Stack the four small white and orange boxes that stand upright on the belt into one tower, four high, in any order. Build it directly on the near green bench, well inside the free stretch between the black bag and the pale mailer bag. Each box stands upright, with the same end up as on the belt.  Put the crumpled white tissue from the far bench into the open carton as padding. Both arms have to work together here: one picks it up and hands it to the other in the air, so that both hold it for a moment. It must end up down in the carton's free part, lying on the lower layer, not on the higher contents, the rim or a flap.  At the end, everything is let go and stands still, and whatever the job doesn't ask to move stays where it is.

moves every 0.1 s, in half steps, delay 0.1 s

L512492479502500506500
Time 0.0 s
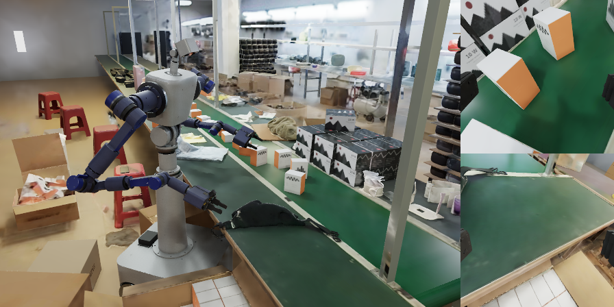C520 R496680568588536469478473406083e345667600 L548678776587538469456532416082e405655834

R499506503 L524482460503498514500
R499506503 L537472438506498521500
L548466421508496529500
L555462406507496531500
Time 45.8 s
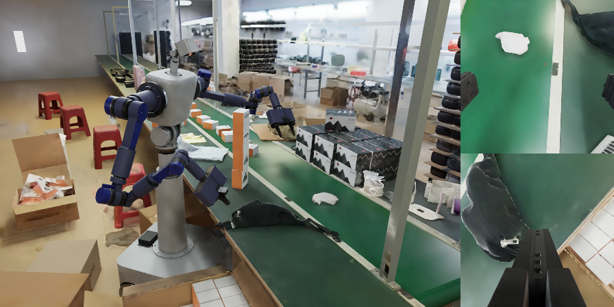C520 R496680569557581512459541418000e385671576 L580641704528575440412496453082e540615828

R424576425495510523500
R424580430495508523500
R426584435495508523500
R426590437496510525500
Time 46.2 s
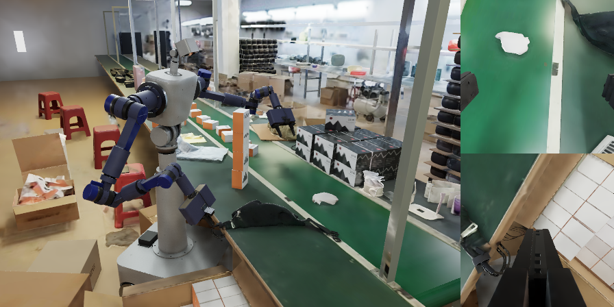C520 R482694556545589507449532420000e375669573 L580641704528575440412496453082e540615828

R428592441498510524500
R431594444497508522500
R432594446497508522500
R432596446498510524500
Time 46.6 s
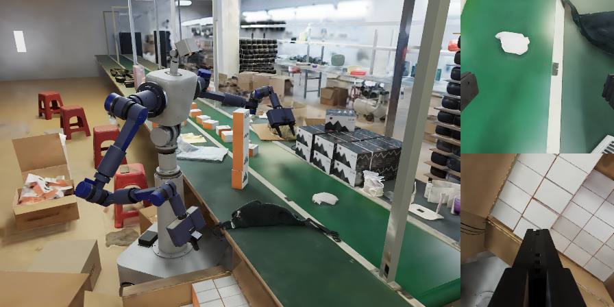C520 R467714543529596502438520424000e368667573 L580641704528575440412496453082e540615828

R438602450500508523500
R443606454500508523500
R453612464500510523500
R462618471499508522500
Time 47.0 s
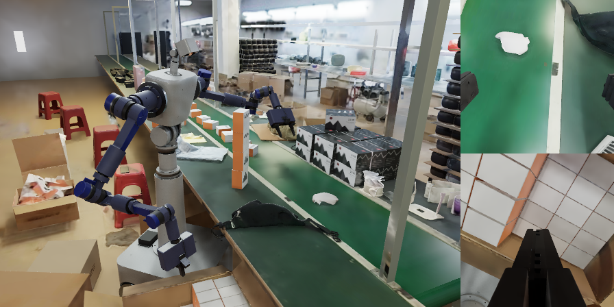C520 R454737532511599500430508429000e368666572 L580641704528575440412495453082e540615828

R474622480499506515500
R483624487500504511500
R492622494
R497618499
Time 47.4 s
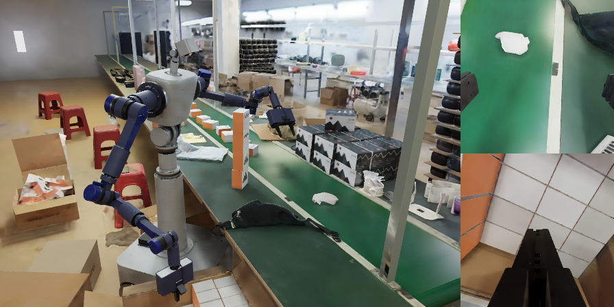C520 R448767527501600499427500432000e378669574 L580641704528575440412495453082e540615828

R500600500
R500584500
R500562500
R501544502
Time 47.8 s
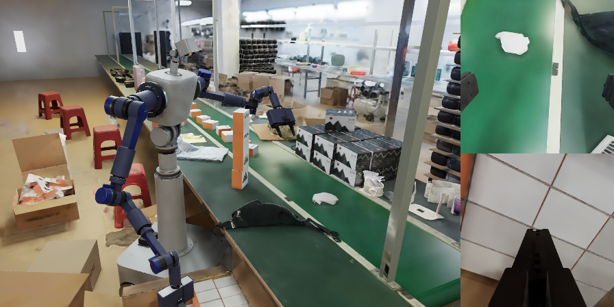C520 R448786528500600499427500432000e387670576 L580641704528575440412496453082e540615828

R502524499500500500540
R500508500500500500540
R499502498500500500540
R499500498500500500540
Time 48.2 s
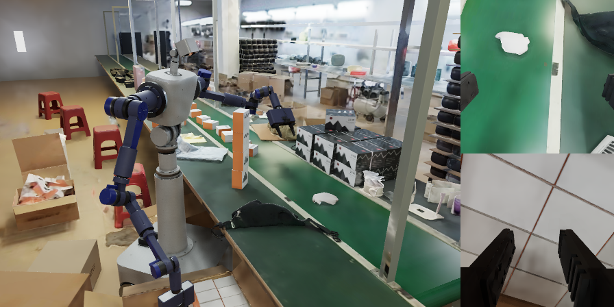C520 R448789527500600499427500432036e390671576 L580641704528575440412495453082e540615828

R500500500500498500538
R500500500500498500521
R500500500500500500506
hold
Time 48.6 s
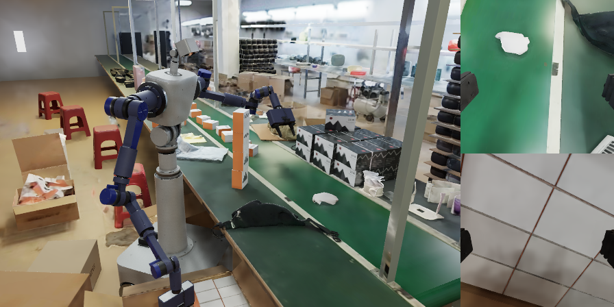C520 R448789527501600499427500432082e390671576 L580641704528575440412495453082e540615828

hold
R499482498
R499466498
R498448501
R498432501
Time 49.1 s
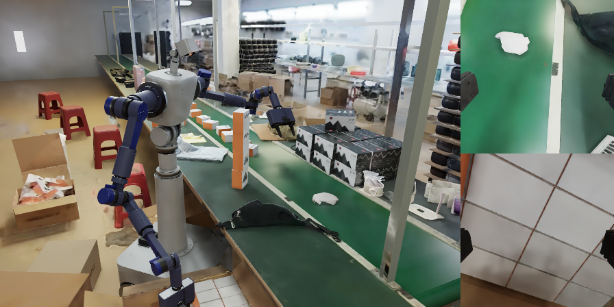C520 R449782528501600499427500431082e386670576 L580641704528575440412495453082e540615828

R499418498
R496408499
R497414499
R497426499
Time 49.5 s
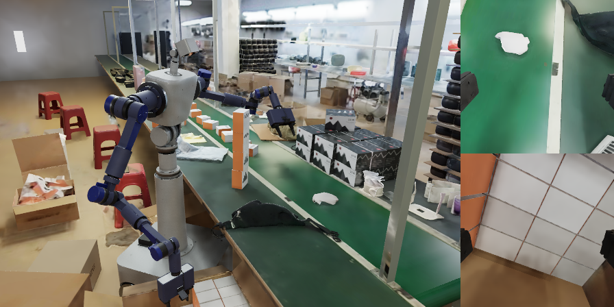C520 R449763528501600499427500431082e377669574 L580641704528575440412495453082e540615828

R499442498
R499456498
R500478500
R500496500
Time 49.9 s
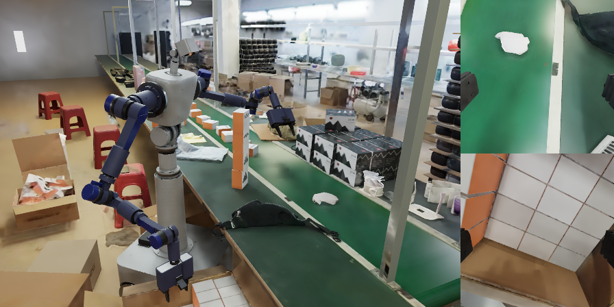C520 R449754528501600499428500431082e374668572 L580641704528575440412495453082e540615828

hold
hold
L515518488497498499500
L529536475497494497500
L543552461494488496500
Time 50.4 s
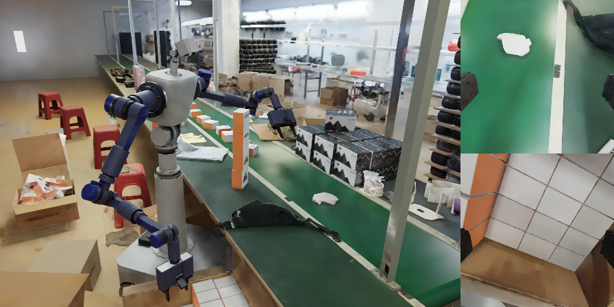C520 R449754528501600499428500431082e374667572 L583645701531574440413496451082e539618825

L553564451491486493500
L556570448490486491500
L558570447491486493500
L558572447493486492500
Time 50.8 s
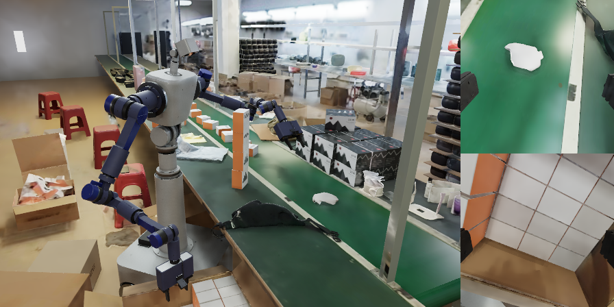C520 R449754528501600499428500431082e374667572 L596659691542567439419497442082e537626816

L558572447492484490500e476556434
L555572446490484491500e473556429
L554572444493486492500
L554570444493486492500
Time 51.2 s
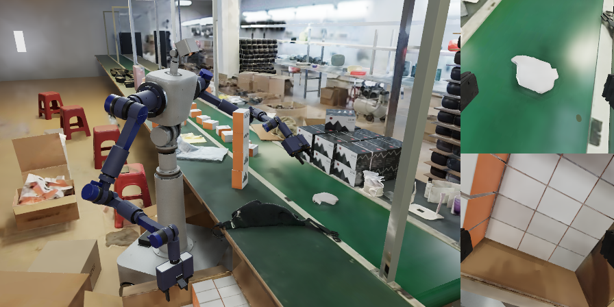C520 R449754528501600499428500431082e374667572 L609674680554560441426499432082e533636802

L556570444492484490500
L553570445494486489500
L550568450495486491500
L538550457495490493500
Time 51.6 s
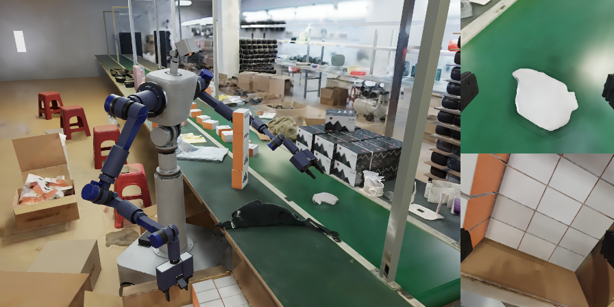C520 R449754528501600499428500431082e374667572 L620687670564553444434500425082e528641786

L530538470498494494500
L512516479
L500504494
hold
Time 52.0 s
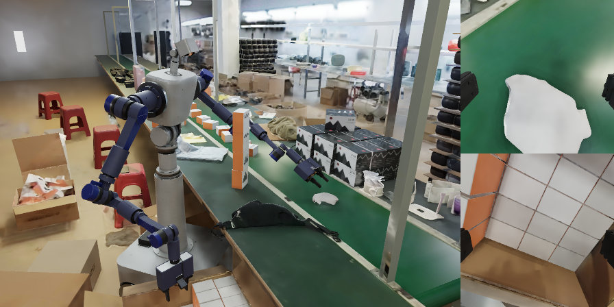C520 R449754528501600499428500431082e374667572 L625694665567551446437500422082e523642772

hold
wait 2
L505512496
L513524493
L512532492
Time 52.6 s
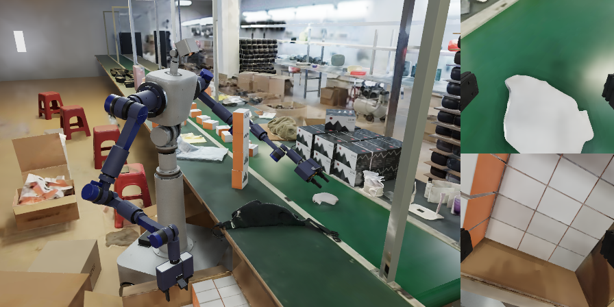C520 R449754528501600499428500431082e374667572 L626696665567550446437500422082e522641770

L512534492
L511538494
L506536492
L497532497503502503500
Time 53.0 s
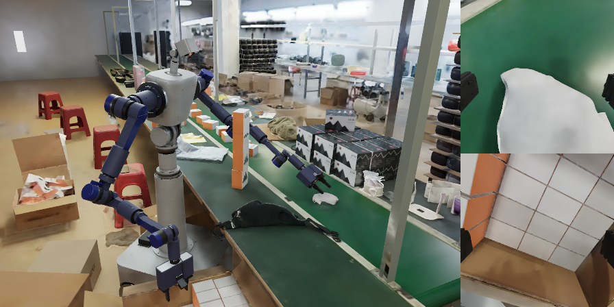C520 R449754528501600499428500431082e374667572 L629705664567551446437500422082e517638757

L494514496e486482460
L495500491
L501498496
hold
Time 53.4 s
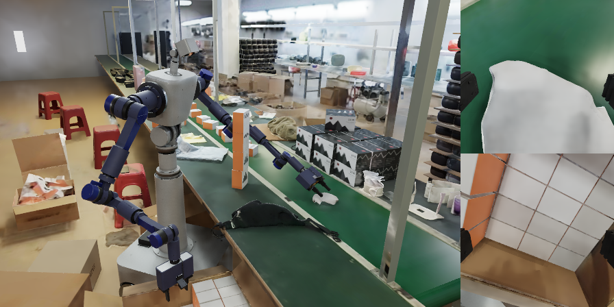C520 R449754528501600499428500431082e374667572 L628707663566552446436500423082e514634749

hold
hold
hold
hold
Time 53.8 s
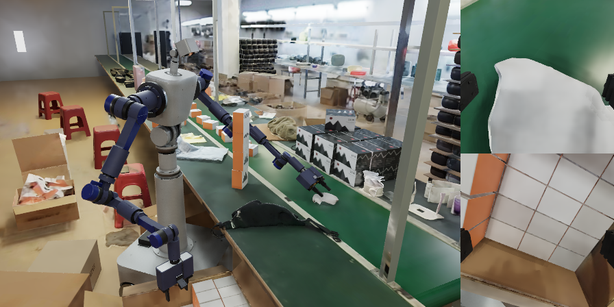C520 R449754528501600499428500431082e374667572 L628707664566552446437500423082e514635750

hold
L495504504495496504500
L492508507492492507500
L491516510493494509500
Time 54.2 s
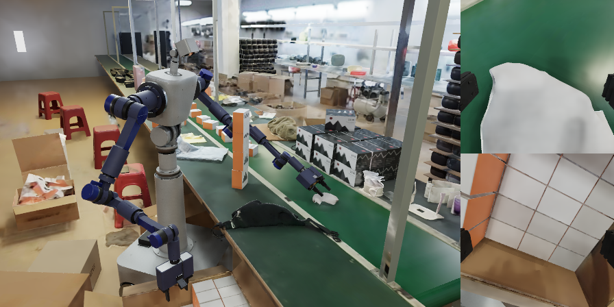C520 R449754528501600499428500431082e374667572 L628706662566551446438497422082e514636751

L491516510493494509500
L494512508496494506500
L493512505
L497508503
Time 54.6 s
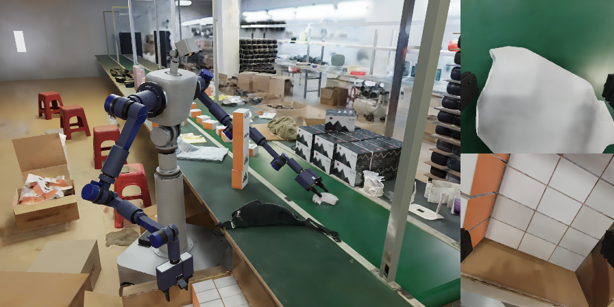C520 R449754528501600499428500431082e374667572 L626710664566552446442491419082e515639755

hold
hold
hold
hold
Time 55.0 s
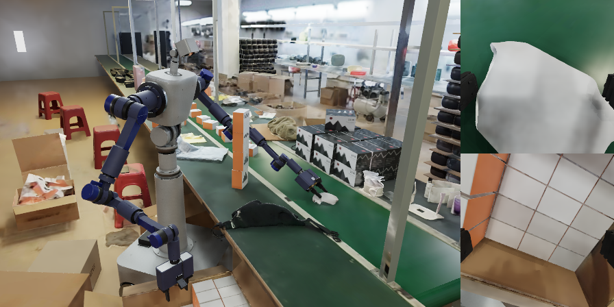C520 R449754528501600499428500431082e374667572 L626711665566552447442491419082e514640755

hold
L500500500498500501495
L500500500498500501495
L500500500500500500493
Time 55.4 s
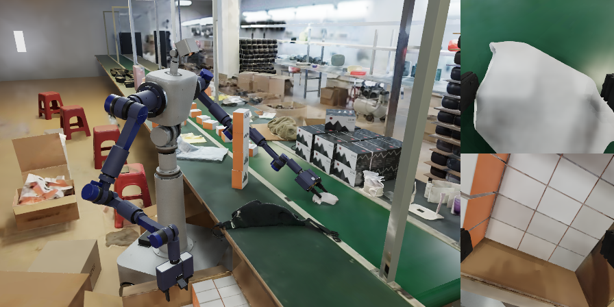C520 R449754528501600499428500431082e374667572 L626711665566552446442490419079e514640755

L500500500500500500493
L500500500500500500494
hold
hold
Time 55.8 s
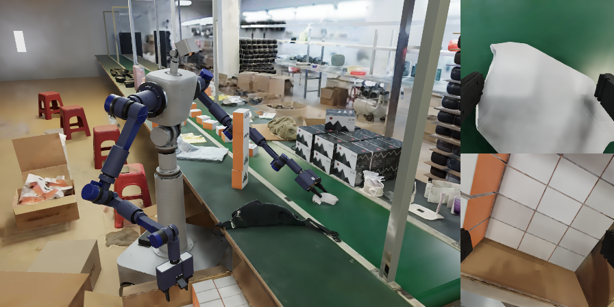C520 R449754528501600499428500431082e374667572 L626711665566552446442490419072e514640755

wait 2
L500500500500500500495
L500500500500500500495
L500500500500500500495
L500500500500500500495
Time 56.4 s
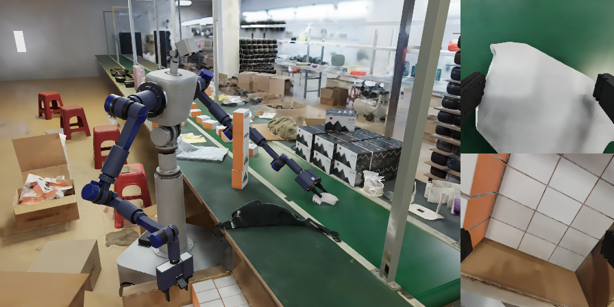C520 R449754528501600499428500431082e374667572 L626711665566552446442490419070e514640756

L500500500500500500495
L497500503500500500507
L496502506
L491504510
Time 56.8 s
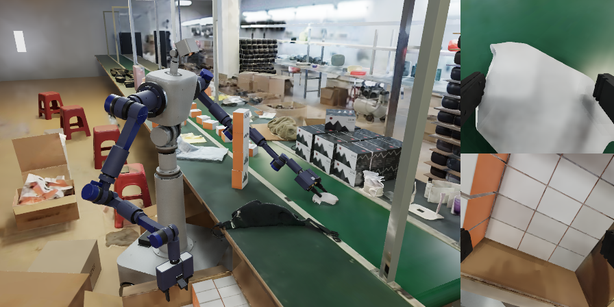C520 R449754528501600499428500431082e374667572 L626710665566552446442490419070e515642759

L487504517
L484502521
L485504529
L482502528
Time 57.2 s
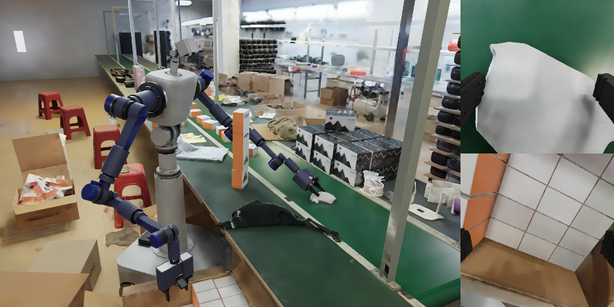C520 R449754528501600499428500431082e374667572 L623710668566552446442490419070e516646768

L480502528
L483504525
L485504522
L491502512
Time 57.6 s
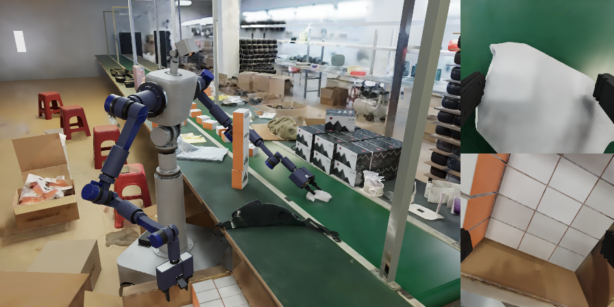C520 R449754528501600499428500431082e374667572 L619711673566552446442490419070e516650777

L499502504
hold
hold
L491500512
L483500523501498504500
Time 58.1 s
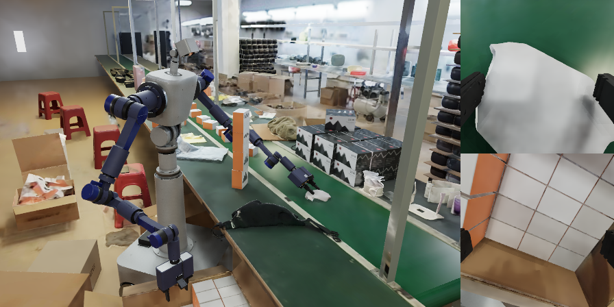C520 R449754528501600499428500431082e374667572 L618710675566552446442490419070e516652781

L474502535504498505500
L471502544504498505500
L469504549505496507500
L469502551505496507500
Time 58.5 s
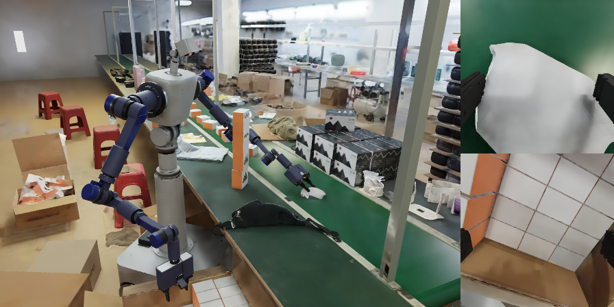C520 R449754528501600499428500431082e374667572 L612710683565556449444490418070e516654792

L466502548505496507500
L464504549505496509500
L467504550505496509500
L467502550503496508500e480514545
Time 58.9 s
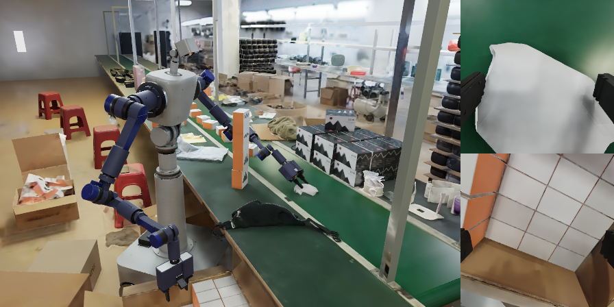C520 R449754528501600499428500431082e374667572 L605710692564560452446491417070e514656802

L465504551503496508500e478516544
L465506551505496509500
L465506551505496509500
L466506553503494509500
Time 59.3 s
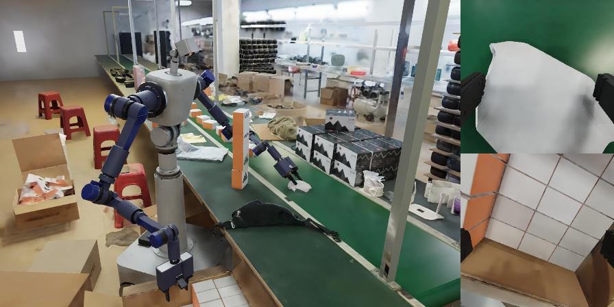C520 R449754528501600499428500431082e374667572 L597709703561565456448491415070e511658813

L466506553503494509500
L465506551503496509500
L467508550503496508500
L469508549503494508500e474508533
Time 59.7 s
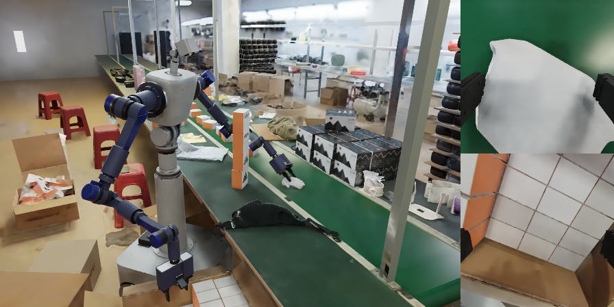C520 R449754528501600499428500431082e374667572 L591709712559569458450491414070e508658820

L472508542503494508500e477508525
L475508532503496508500
L486506520502498506514
L494504508501498502512
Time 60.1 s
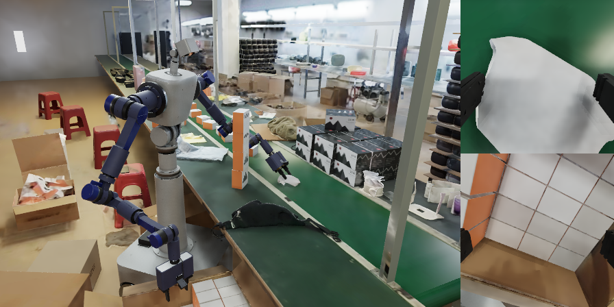C520 R449754528501600499428500431082e374667572 L586710720557572461453490412073e505659826

L500480500500500500506
L500462500
L503456501511488517500
L504456501521476535500
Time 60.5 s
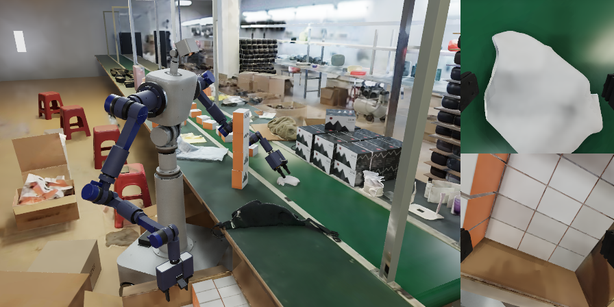C520 R449754528501600499428500431082e374667572 L586707723553579469459492409082e509656822

L510450492522476539500
L517450488520476539500
L523458487517474543500e563448386
L529460485516474543500e560436383
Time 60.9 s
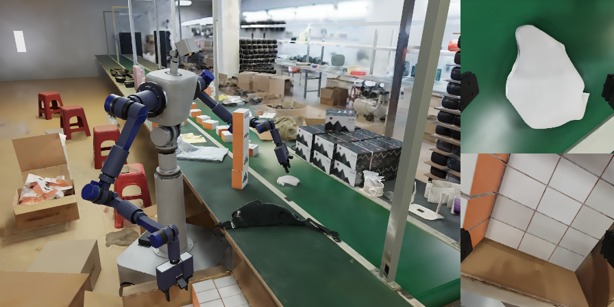C520 R449754528501600499428500431082e374667572 L589697722530595490479497402082e523647803

L530466483512478540500
L529472481510480539500
L519484489506488521500
L507492495
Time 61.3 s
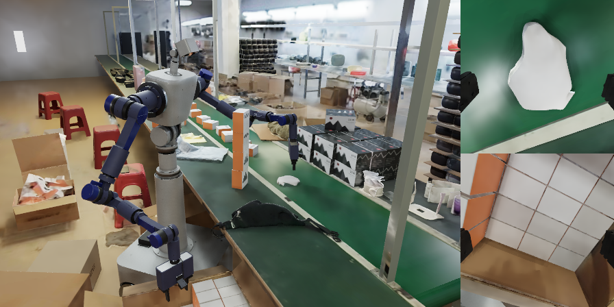C520 R449754528501600499428500431082e374667572 L594692718506600499493500400082e532635785

hold
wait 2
L500528500500504500500
L502554499500508500500
L502574499500508500500
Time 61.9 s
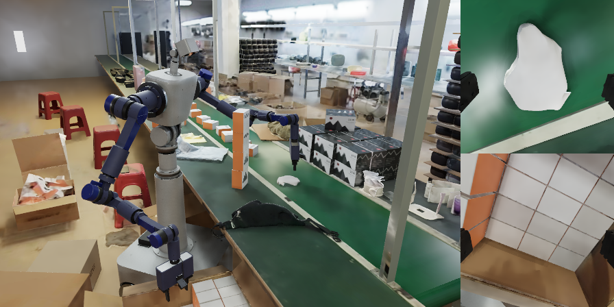C520 R449754528501600499428500431082e374667572 L594695719505600500491500400082e532634783

L503584501500508500500
L501578502
L502568499
L502552499
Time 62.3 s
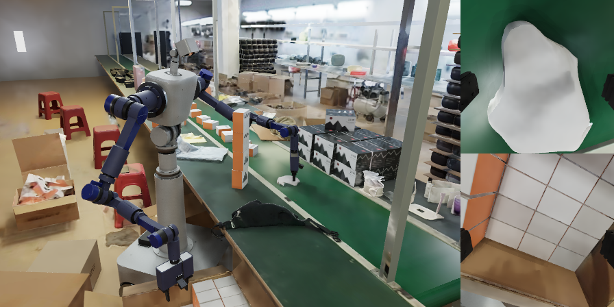C520 R449754528501600499428500431082e374667572 L595714719505600499487500401082e529638781

L500538500
L500520500500500500494
L499508498500502500494
L499502498500502500487
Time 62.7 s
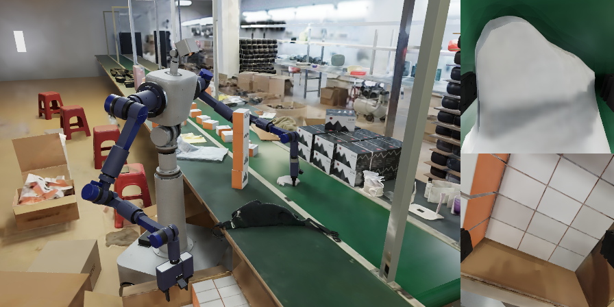C520 R449754528501600499428500431082e374667572 L595719719505600499487500401077e528639779

L500500500500500500487
L502500499500500500487
L500500500500500500487
L500500500500500500487
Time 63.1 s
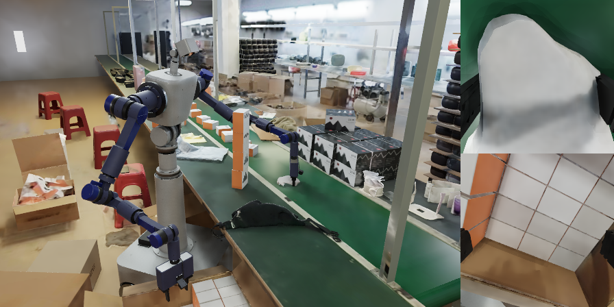C520 R449754528501600499428500431082e374667572 L595719719505600500486500401062e528639778

L500500500500500500487
L500500500500500500494
R501472502500500500488 L500500500500500500494
R503444503500500500488 L500500500500500500494
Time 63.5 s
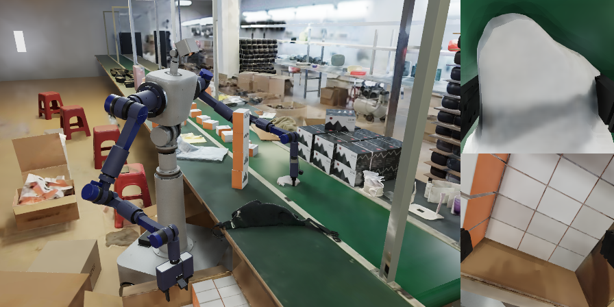C520 R448752528500600499427500431076e373667571 L595719719505600500486500401061e528639778

R508414504499498498494 L500500500500500500504
R512390504
R522380513500496487500
R531380523501492478500
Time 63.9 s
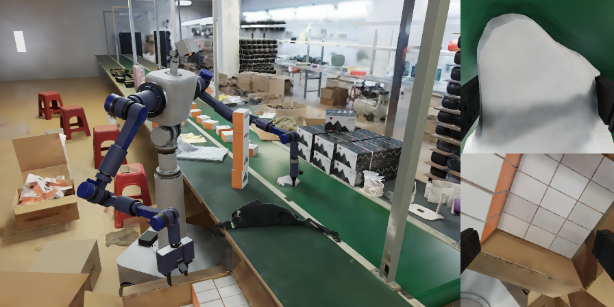C520 R452730530505600499429503430071e371665568 L595719719505600500486500401061e528639778

R544386533500490477500
R552392543499488475500
R562400554501488474500
R569408562501490474500
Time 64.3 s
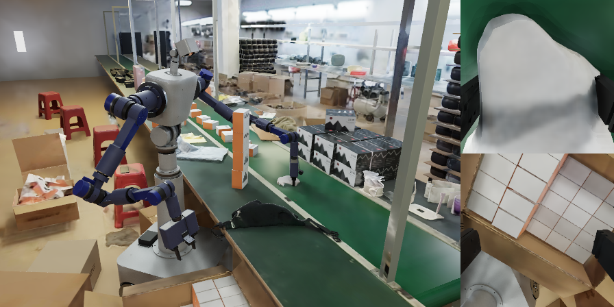C520 R461709538521598501436514425071e369665568 L595719719505600500486500401061e528639778

R573416567501490472500
R576420570503488473500
R576424575505488473500 L500480500
R576426577503490473500 L500458500
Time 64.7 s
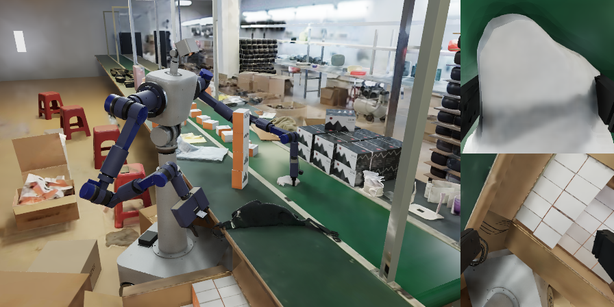C520 R479689555542590506448530420071e377668571 L595718719505600500486500401061e528638779

R574432582504490475500 L501440496497490503500
R577434585505488473500 L501430496492480507500
R576440588508488474500 L500434494487472511500
R575444590508488474500 L499444492484464514500
